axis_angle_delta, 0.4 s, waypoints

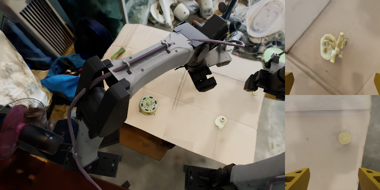R 329 -367 70, 5 -2 -100, -29 -96 1, 58. L 363 -147 105, 16 -40 -90, -92 -40 2, 93. Camera 61 0 601, 36 11 -93, 14 -99 -6

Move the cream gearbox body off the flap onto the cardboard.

right position: 1.7 -1.8 0.1; rotation: -0.18 -0.88 0.43 1.9; gripper: 5.9
left position: 1.1 -2.2 -0.1; rotation: -0.44 -0.30 -0.84 5.0; gripper: 9.4
